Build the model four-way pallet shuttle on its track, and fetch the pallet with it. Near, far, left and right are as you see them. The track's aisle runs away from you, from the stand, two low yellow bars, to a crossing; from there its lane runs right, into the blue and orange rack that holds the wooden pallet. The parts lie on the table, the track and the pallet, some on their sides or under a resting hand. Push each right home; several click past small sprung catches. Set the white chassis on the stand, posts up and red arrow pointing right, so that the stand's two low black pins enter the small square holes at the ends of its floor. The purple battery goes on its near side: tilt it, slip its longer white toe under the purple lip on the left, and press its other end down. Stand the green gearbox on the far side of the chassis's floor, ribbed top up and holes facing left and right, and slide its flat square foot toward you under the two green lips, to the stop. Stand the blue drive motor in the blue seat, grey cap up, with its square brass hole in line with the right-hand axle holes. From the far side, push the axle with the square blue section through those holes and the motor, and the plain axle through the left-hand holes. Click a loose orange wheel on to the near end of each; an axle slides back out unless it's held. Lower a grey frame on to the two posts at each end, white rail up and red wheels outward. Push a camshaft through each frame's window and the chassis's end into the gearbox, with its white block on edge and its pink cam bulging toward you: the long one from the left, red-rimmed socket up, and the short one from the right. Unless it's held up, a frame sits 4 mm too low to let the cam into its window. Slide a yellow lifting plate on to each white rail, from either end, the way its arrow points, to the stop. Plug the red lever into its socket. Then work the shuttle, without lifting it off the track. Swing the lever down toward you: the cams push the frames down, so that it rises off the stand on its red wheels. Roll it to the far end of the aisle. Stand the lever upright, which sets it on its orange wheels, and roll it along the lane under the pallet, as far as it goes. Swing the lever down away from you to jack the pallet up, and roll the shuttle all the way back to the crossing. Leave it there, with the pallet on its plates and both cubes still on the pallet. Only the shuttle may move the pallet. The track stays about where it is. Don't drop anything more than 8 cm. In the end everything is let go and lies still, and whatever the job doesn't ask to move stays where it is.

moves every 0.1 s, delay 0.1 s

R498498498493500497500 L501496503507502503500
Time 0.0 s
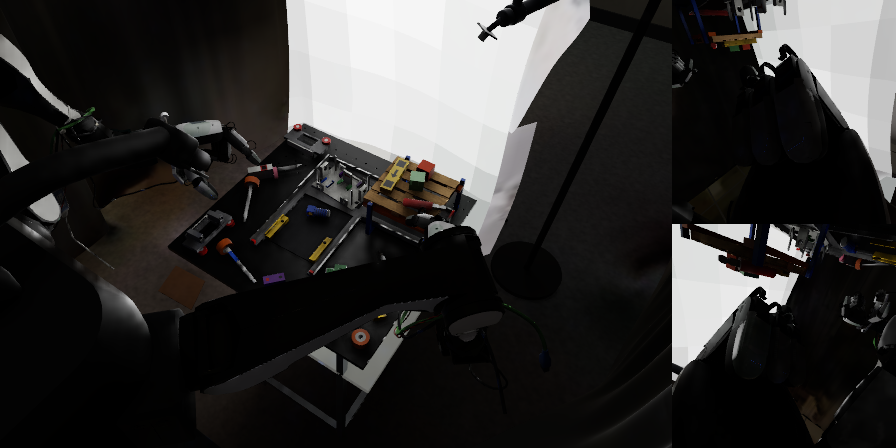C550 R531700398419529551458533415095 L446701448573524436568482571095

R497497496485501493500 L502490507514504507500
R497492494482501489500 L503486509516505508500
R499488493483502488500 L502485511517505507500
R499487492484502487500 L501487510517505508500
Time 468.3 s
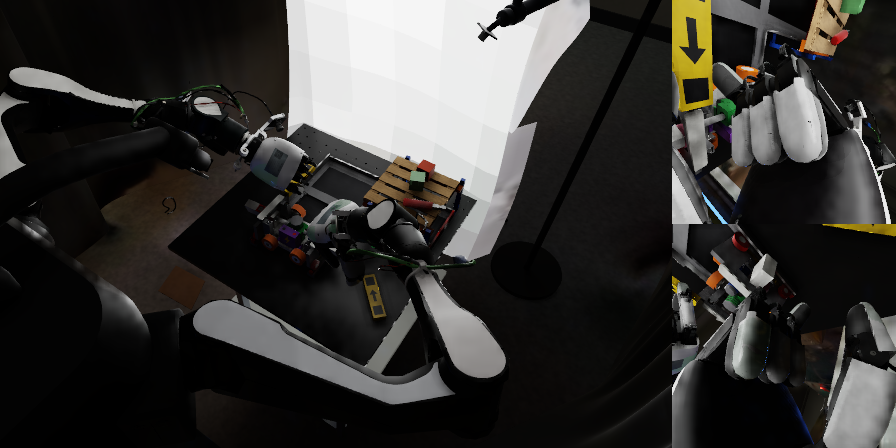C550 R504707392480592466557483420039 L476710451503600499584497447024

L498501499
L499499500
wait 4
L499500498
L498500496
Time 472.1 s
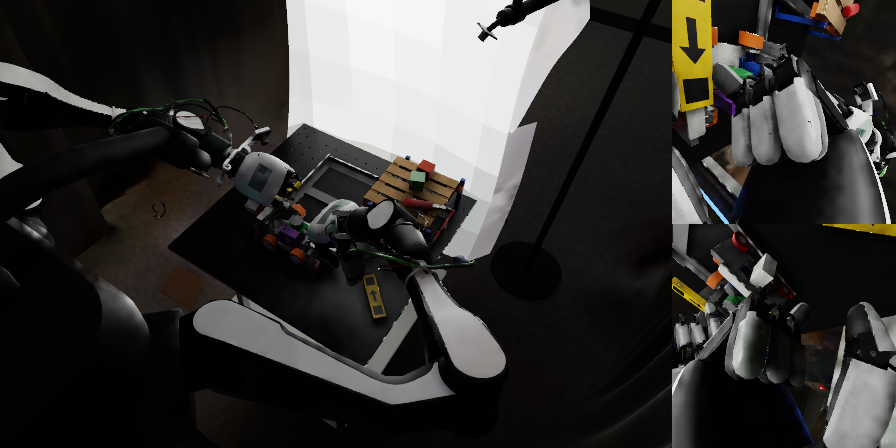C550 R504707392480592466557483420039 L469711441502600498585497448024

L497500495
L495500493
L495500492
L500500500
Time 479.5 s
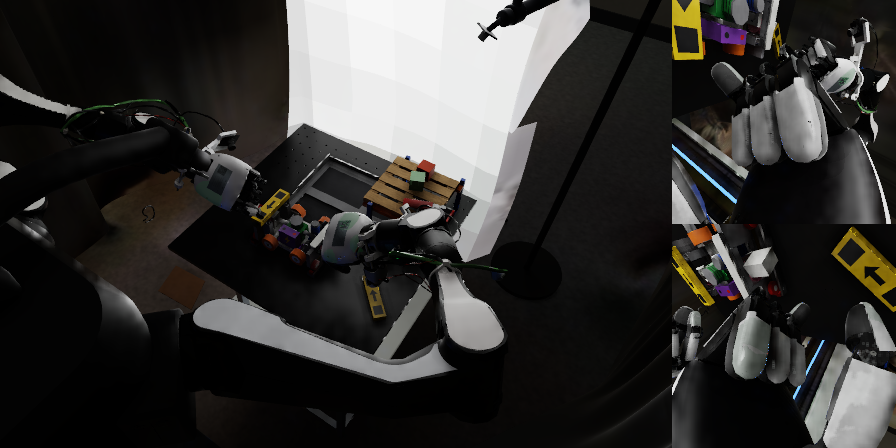C550 R512711393494597478588495453039 L452702427510598484582483445032

R504505499502490501500 L488499502
R505506501505485501500 L498499504
R508508500505482501500 L500500503
R508509499505482501500 L500500503
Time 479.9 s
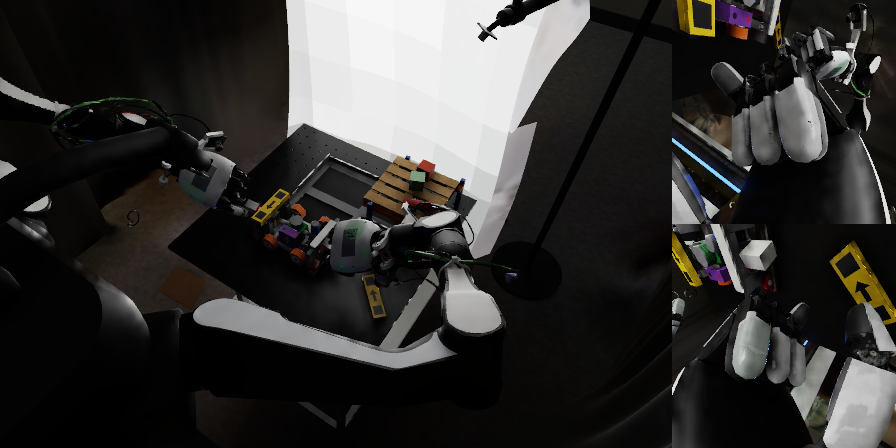C550 R514713393498599484595497470039 L448701427509598482582482446032

R507508499505482501500 L500500502
R507508499504482501500 L500500502
R507508500504483501500 L500501502
R505508501503485501500 L500501503
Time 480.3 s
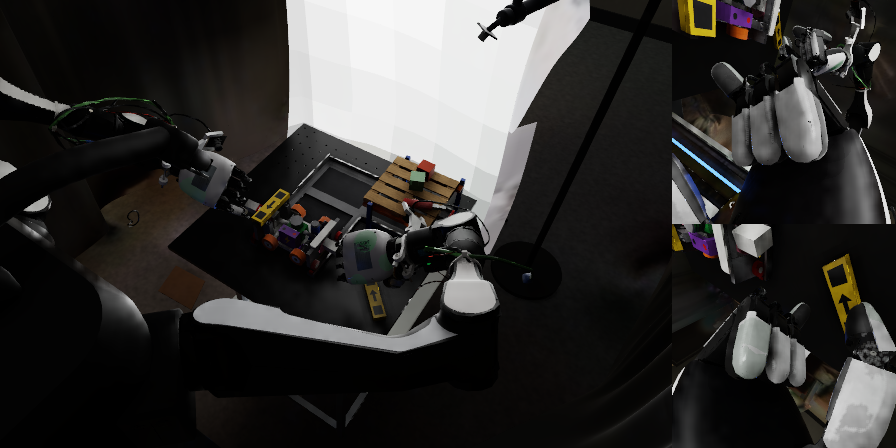C550 R518716393500600492600499494039 L448701427509598482582482446032

R503507500503488501500 L500500502
R503506501503488501500 L501500502
R504505500503488501500 L500500502
R505506500503488501500 L500500502
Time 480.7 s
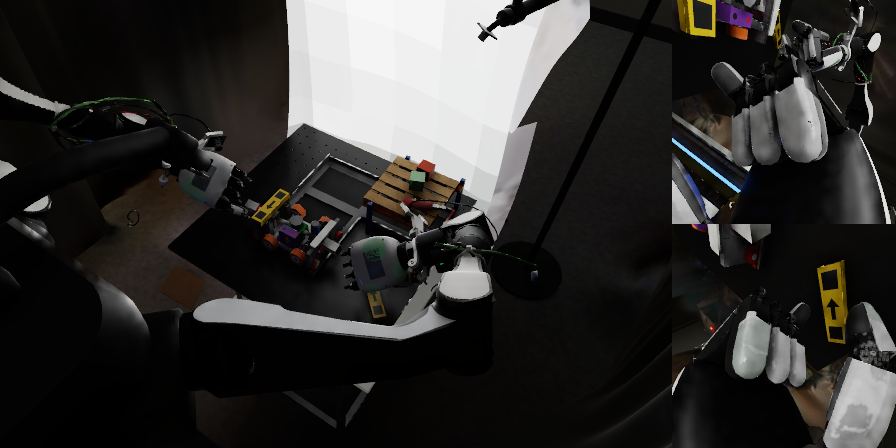C550 R521717393500600498599500511039 L448701427509598482582482446032

R502505500501492500500 L500501502
R500503500500497500500 L500500502
R498501501
R498500500 L501500502
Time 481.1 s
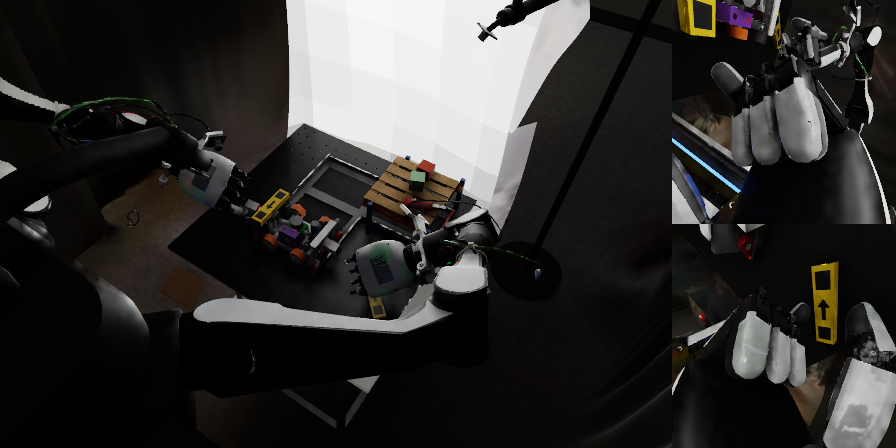C550 R522719393500600500599500517039 L448701427509598482582482446032

L500501502
L500501502
hold
hold
L501500502
hold
L500500502
hold
L500501502
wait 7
R498502499500499500495
R496504498500499500495
R496505498
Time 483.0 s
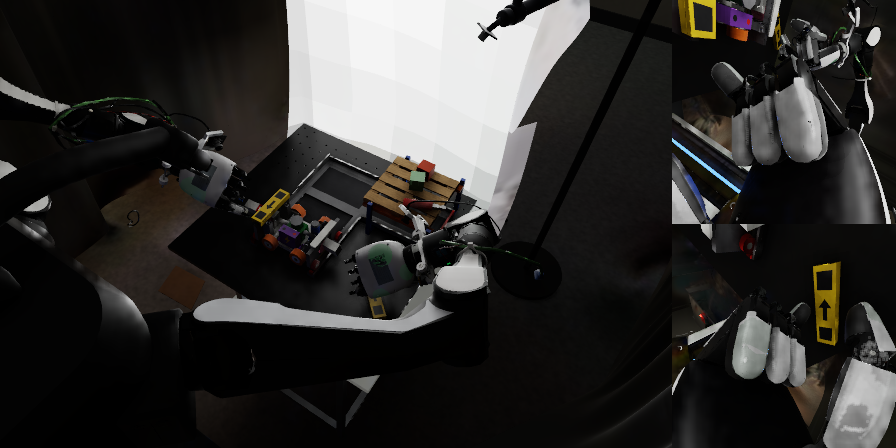C550 R521719393500600500598500518037 L449701427510598482582482446032

R496505498
R496505498
R497505497
R498505498499500500500
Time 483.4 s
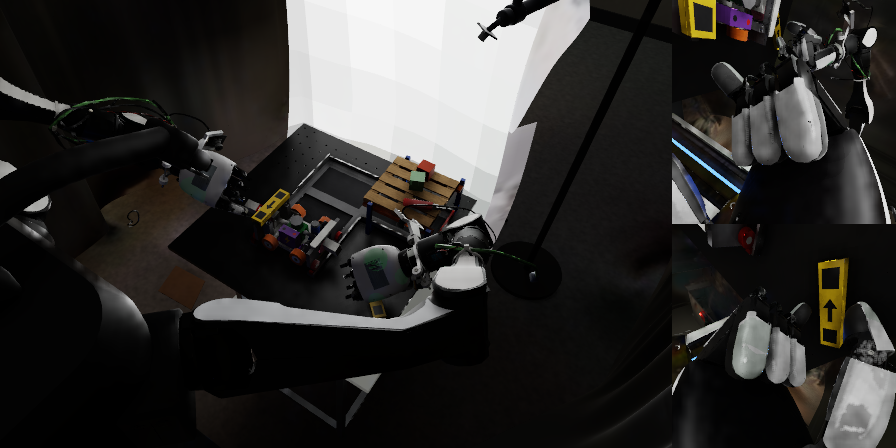C550 R519721392499600500598501519036 L449701427510598482582482446032

R499506498
R499505499
R500506500
R501507501
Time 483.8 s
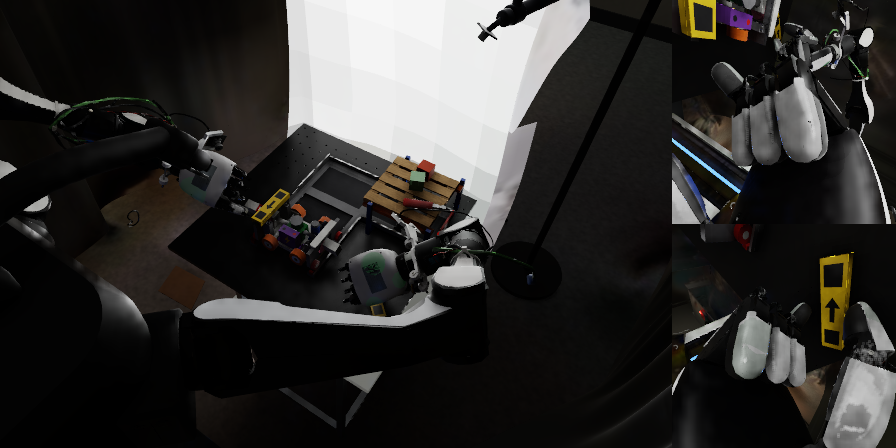C550 R518723391499600499598501519036 L449701427510598482582482446032

R501507501
R501507501
R501508501
R501507500
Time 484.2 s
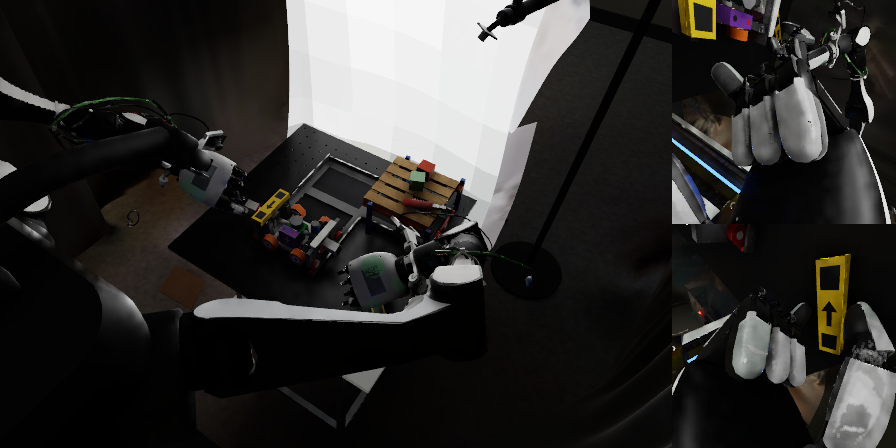C550 R518726391499600499598501519036 L449701427510598482582482446032

R501504500
R501502501
R500502501
R500502501
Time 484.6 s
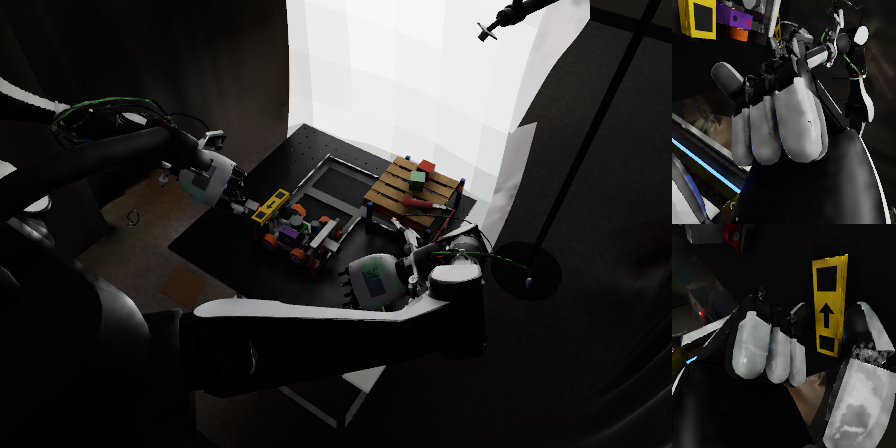C550 R518726391499600499598502519036 L449701427510598482582482446032

R500502501
R501502501
R501502501
R500500500
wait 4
R501500500500500500465
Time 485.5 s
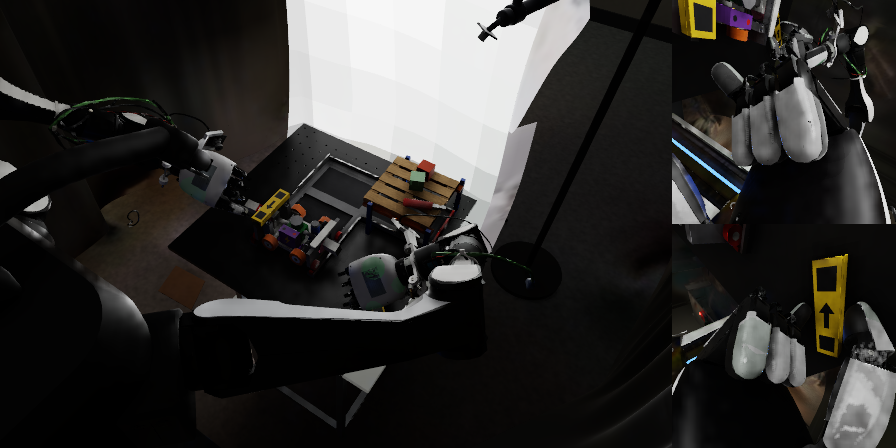C550 R518726391499600499598501519036 L449701427510598482582482446032

R501500500500500500465
R500500500500500501479
R500499500500500501479
R500500500500500500479
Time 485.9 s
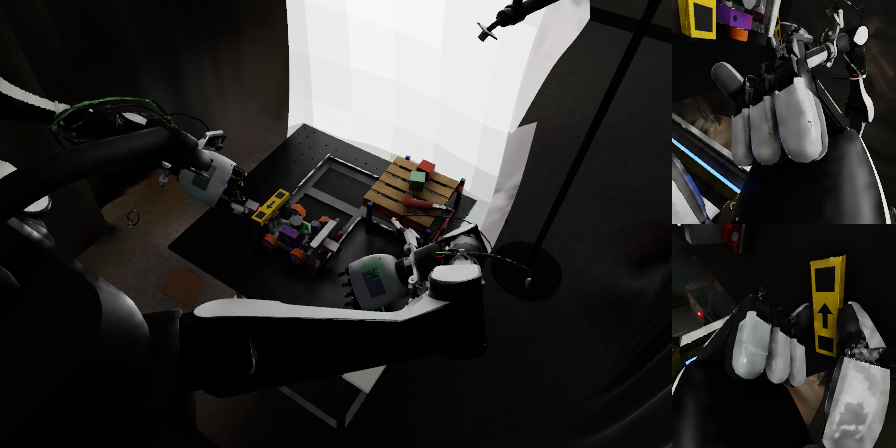C550 R518726391499600499598501519024 L449701427510598482582482446032

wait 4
R500489500
R500478500
R501481500
R503489499
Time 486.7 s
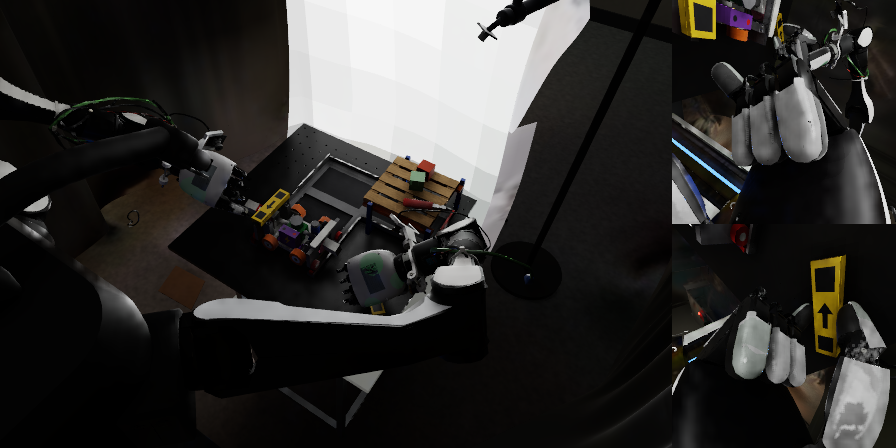C550 R518722392499600499598501519024 L449701427510598482582482446032

R502497498
R500498498
R500498499
R501499499
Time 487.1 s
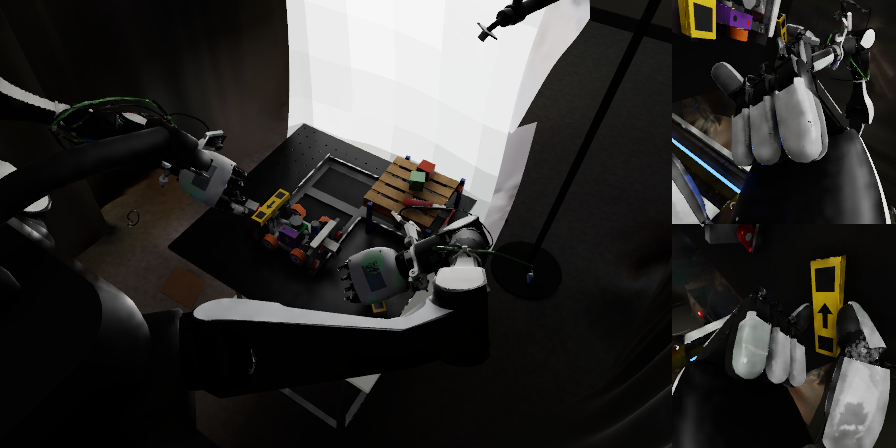C550 R518721391500600499598500519024 L449701427510598482582482446032

hold
hold
R500498499
R500498499
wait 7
R489492501500507501490
R478484502500515501490
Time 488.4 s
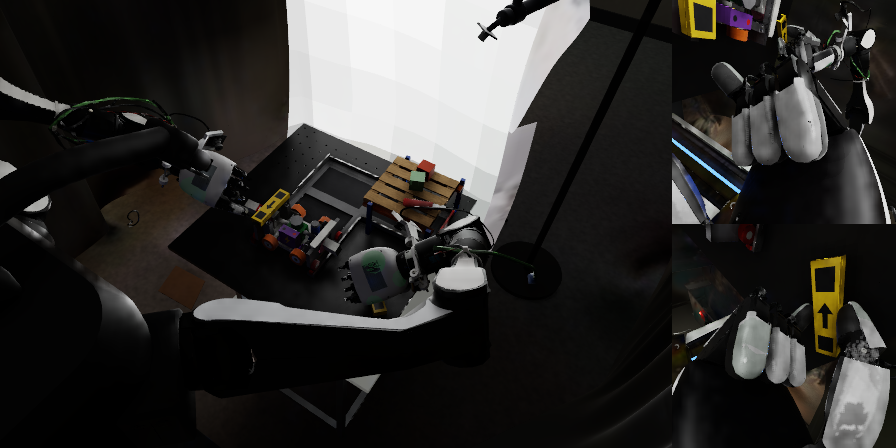C550 R517721391500600498599500515024 L449701427510598482582482446032

R470479502501518501490
R471480501502518500490
R471483500502518499490
R470486499501519499490
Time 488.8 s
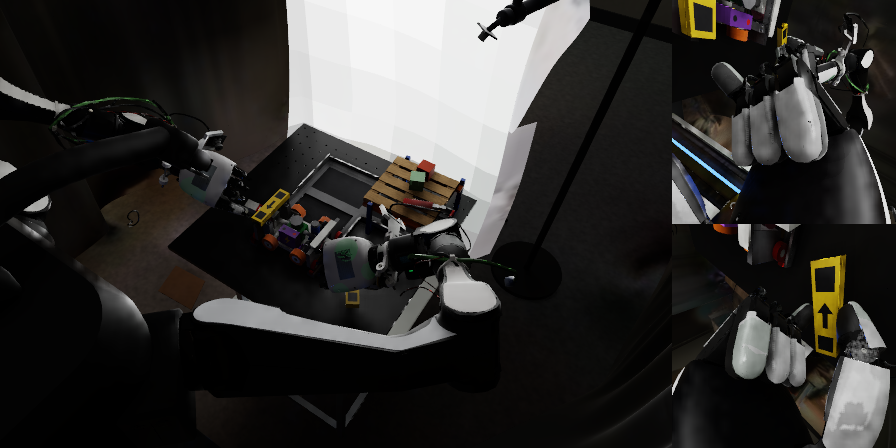C550 R505714392498600498600502491024 L449701427510598482582482446032

R468488499501519500490
R467489499502519500490
R469491500501518499490
R472493501501515499490
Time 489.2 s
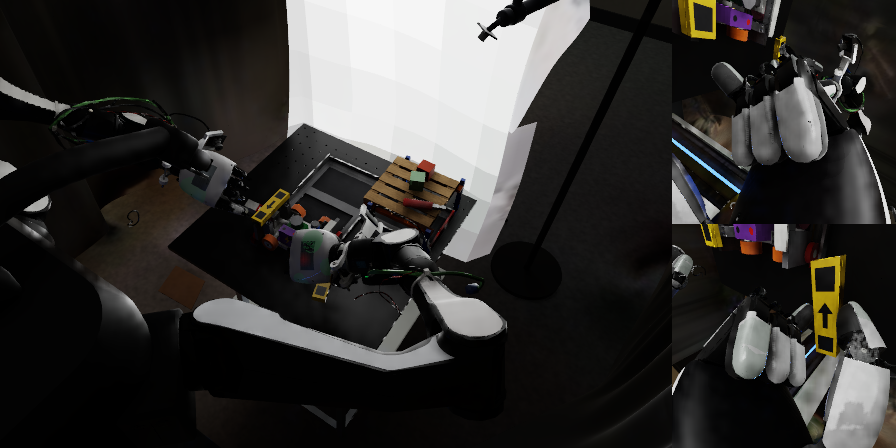C550 R492710391497600498594502466024 L449701427510598482582482446032

R482495503502509499490
R486497505501507500490
R488499508500507500490
R488500509500507500490
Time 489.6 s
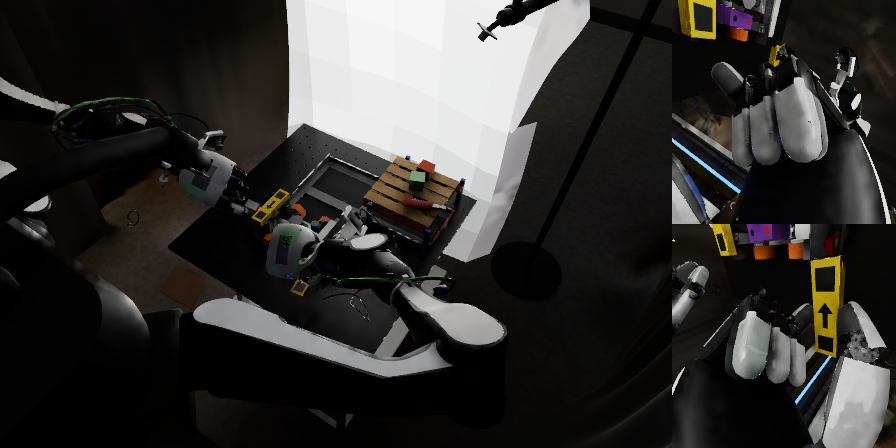C550 R487709393498600499589502454024 L449701427510598482582482446032

R489500505501503500490
R490500504501502500490
R492501505500503500490
R492501505
